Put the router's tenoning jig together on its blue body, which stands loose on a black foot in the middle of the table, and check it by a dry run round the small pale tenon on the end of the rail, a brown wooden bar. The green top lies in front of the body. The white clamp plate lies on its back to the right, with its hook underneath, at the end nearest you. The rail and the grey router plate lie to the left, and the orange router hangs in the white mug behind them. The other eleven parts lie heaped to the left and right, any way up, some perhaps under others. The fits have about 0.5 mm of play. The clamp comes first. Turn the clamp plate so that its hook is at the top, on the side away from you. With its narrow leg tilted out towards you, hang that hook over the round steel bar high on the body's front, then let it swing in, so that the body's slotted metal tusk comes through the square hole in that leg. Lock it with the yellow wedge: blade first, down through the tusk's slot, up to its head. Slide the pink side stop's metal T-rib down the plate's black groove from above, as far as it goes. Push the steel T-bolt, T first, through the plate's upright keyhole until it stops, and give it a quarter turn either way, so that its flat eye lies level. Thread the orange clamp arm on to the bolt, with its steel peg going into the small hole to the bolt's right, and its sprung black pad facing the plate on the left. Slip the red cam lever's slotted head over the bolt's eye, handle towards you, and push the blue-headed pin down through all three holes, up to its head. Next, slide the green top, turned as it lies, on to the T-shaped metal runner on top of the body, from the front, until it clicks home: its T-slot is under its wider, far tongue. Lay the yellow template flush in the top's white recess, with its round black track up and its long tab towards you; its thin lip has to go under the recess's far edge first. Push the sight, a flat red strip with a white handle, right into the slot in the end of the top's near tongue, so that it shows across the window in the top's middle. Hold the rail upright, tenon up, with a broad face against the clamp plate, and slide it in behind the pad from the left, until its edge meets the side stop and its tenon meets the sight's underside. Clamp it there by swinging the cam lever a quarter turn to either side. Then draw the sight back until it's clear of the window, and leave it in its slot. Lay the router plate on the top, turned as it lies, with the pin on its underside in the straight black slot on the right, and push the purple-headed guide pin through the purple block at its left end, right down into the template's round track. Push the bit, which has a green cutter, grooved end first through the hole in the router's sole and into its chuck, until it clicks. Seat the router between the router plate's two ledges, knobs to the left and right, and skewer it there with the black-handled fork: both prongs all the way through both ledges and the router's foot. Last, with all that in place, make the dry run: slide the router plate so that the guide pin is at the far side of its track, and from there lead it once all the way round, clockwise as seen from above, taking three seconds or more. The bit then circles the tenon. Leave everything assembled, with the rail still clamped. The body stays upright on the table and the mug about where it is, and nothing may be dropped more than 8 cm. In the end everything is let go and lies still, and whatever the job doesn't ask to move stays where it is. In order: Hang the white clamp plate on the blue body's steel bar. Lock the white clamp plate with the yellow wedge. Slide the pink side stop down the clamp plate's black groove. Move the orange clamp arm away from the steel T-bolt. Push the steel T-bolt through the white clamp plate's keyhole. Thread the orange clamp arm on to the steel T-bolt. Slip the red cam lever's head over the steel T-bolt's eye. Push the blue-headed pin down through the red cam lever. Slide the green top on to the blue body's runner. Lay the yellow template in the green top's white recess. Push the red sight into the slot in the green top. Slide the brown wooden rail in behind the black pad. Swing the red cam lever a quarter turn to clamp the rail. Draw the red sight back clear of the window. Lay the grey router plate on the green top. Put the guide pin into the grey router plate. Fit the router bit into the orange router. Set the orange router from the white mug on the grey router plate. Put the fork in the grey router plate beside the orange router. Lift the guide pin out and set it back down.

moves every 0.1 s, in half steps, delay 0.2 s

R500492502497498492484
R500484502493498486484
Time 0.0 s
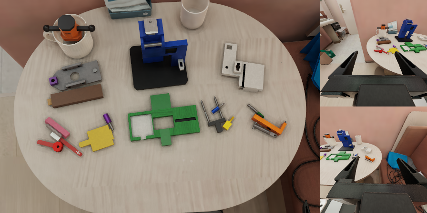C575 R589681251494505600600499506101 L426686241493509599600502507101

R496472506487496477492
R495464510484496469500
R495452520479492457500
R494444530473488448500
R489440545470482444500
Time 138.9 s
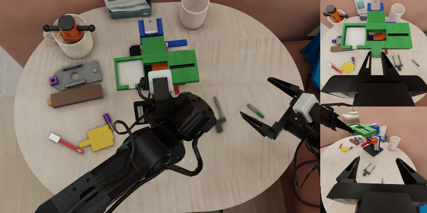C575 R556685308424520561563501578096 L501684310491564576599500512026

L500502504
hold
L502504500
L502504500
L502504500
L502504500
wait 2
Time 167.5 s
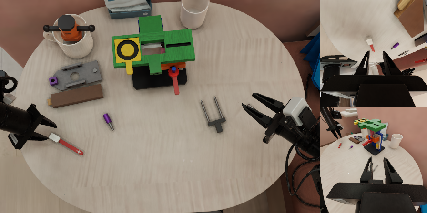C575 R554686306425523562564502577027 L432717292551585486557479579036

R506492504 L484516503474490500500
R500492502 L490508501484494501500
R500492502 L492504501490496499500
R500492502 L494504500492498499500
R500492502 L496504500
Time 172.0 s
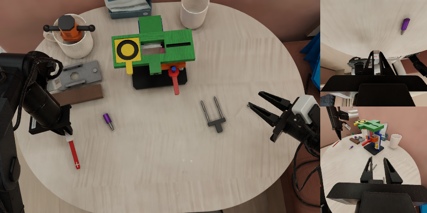C575 R555686307424522561563503577027 L447712291523593471597478508015

L542480503524568504490
L544478503524568504490
L544476503524568504490
L544476503524568506490
L544476503522568505490
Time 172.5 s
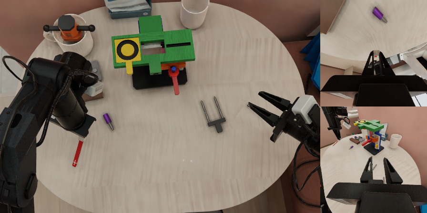C575 R555686307424522561563503577027 L457707290505598481582485445015

L546476503520570507490
L544478503519568509490
L548476503522568507490
L546476503519568509490
L544476499517568511490
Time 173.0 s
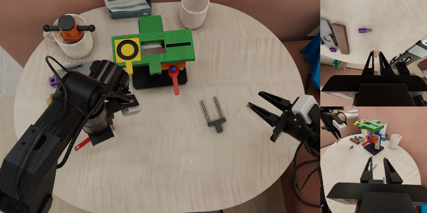C575 R555686307424522561563503577027 L468702291492600500533502406015

L546478501517568513490
L548476501519568515490
L548476501517568517490
L548476499517568517490
L548476501519566517490
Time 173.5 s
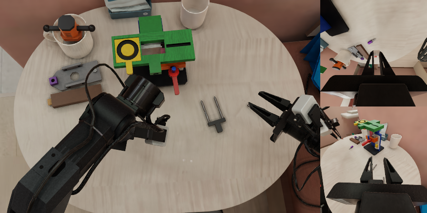C575 R555686307424522561563503577027 L479696291485597521469516406015

L548474501519564519490
L548474499519564523490
L550476499519564523490
L550474499519562523490
L550474499520560525490
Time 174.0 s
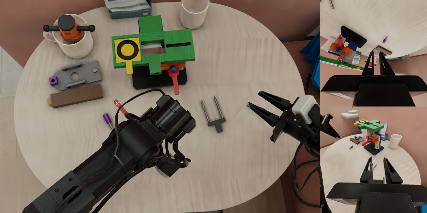C575 R555686307424522561563503577027 L491690291487589544418516444015

L544478499519550523490
L538480498517544521490
L525486510513530515490
L517490515509516509490
L507496518504506504490
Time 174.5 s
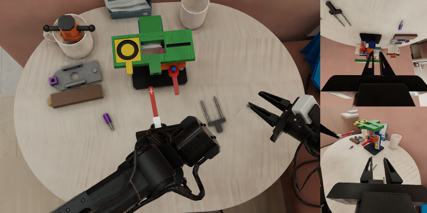C575 R555686307424522561563503577027 L501685292494579561401502487015

L503498520
L499500520
L497502516
L497502510
L498502506
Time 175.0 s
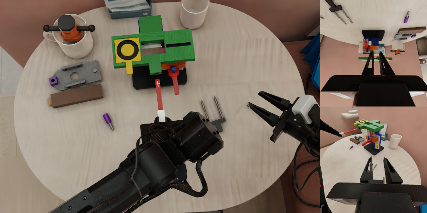C575 R555686307424522561563503577027 L502684295494578563401501489015

hold
hold
L497502508
L495500512
L495500510
L497498508
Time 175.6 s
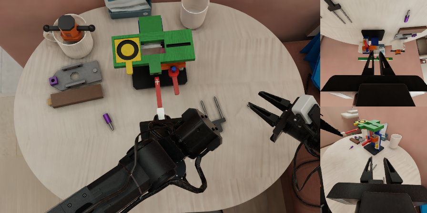C575 R555686307424522561563503577027 L501685297494578562401500489015

L499500508
L499500508
L499500508
L499502508
L497502508
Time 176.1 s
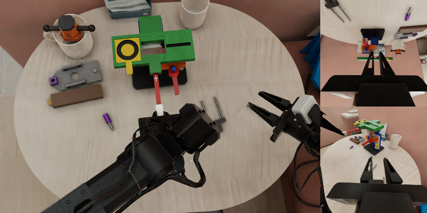C575 R555686307424522561563503577027 L501684298494578563401501489015

L497502508
L499502512
L499502514
L497502514
L497502514
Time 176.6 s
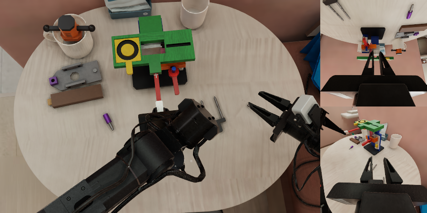C575 R555686307424522561563503577027 L501684301494578563401501489015

L497502514
L499502512
L499502512
L497502514
L497502514
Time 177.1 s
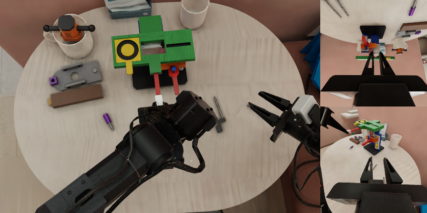C575 R555686307424522561563503577027 L501684304494578563401501489015

L497502514
L499502514
L497502512
L497502512
L497502514
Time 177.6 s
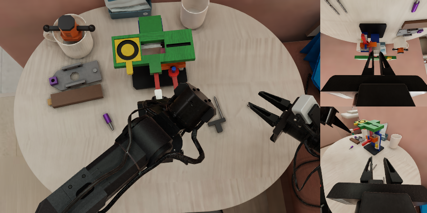C575 R555686307424522561563503577027 L501684307494578563401501489015

L497502514
L497502514
L499502514
L499502512
L497502514
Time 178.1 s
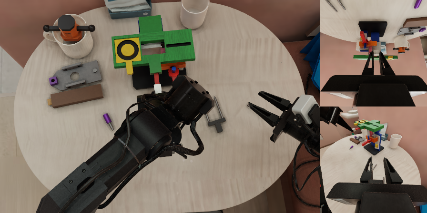C575 R555686307424522561563503577027 L500684310494578563401501489015

L497502514
L497502514
L499502512
L497500514
L497502514
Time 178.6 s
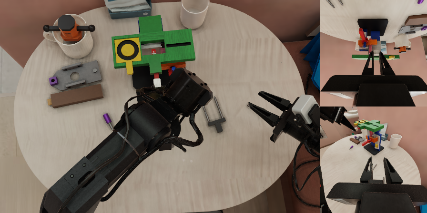C575 R555686307424522561563503577027 L500684313494578563401501489015

L497502514
L499502514
L499502514
L499500508
L500502506
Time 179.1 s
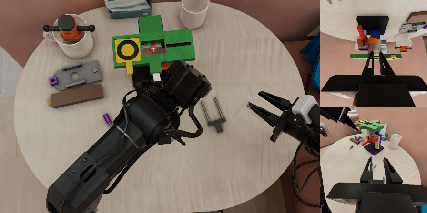C575 R555686307424522561563503577027 L500684316494578562401500489015

L498502506
L498502506
L500500506
L500500506
L498502506
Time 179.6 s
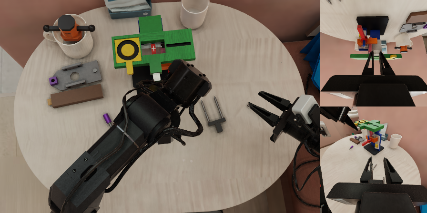C575 R555686307424522561563503577027 L500684316494578562401500489015

L498502506
L500500500
hold
hold
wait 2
L500500500500500500515
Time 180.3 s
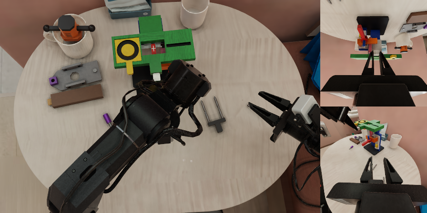C575 R555686307424522561563503577027 L500684316494578562401501489015

L500500500500500500515
L500500500500500500511
L500500496
L500500496
hold
hold
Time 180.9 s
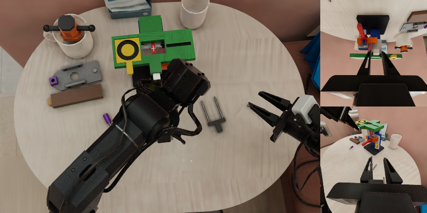C575 R555686307424522561563503577027 L499684317494578563401501489029

L503488490
L503476480
L504466476502498498500
L500462476502494494500
L485478479499482484500
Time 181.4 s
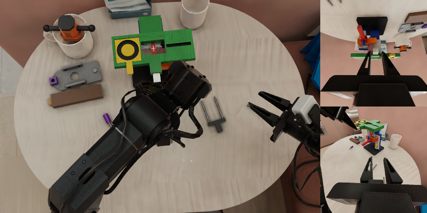C575 R555686307424522561563503577027 L499681313493579561401500489029

L473494482498472476500
L459510481494458470516
L447518483492446463516
L445522484493442459508
L445520484495440460500
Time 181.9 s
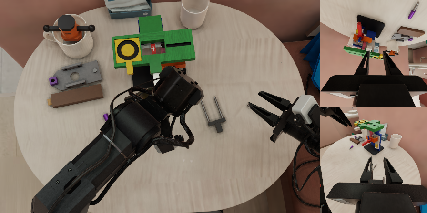C575 R555686307424522561563503577027 L493681309493582557411521459043

L447518486494440462500
L451520487493440461500
L454520491493436461500
L454520493492436463500
L458520495492436465500
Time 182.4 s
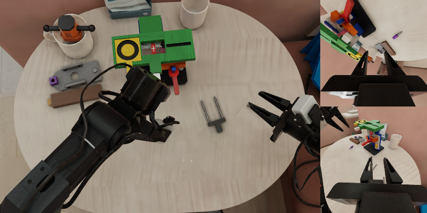C575 R555686307424522561563503577027 L481687305494588548461542418044

L458518495492434465500
L462518498494436468500
L462518500494434468500
L466520500492434469500
L468520502492434471500
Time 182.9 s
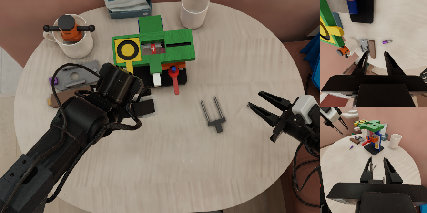C575 R555686307424522561563503577027 L472693304496592539527538412044

L470522502492432471500
L470522502490432471500
L472522506490432473500
L473522508490432475500
L477522509490432475500
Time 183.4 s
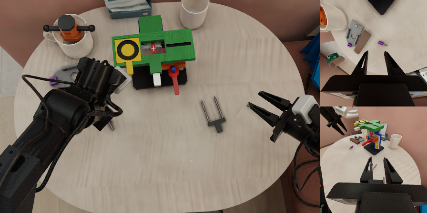C575 R555686307424522561563503577027 L465697305500595530582517446044

L479520511490432475500
L481520513489432477500
L481520515487430477500
L485520517487430479500
L485520519487430479500
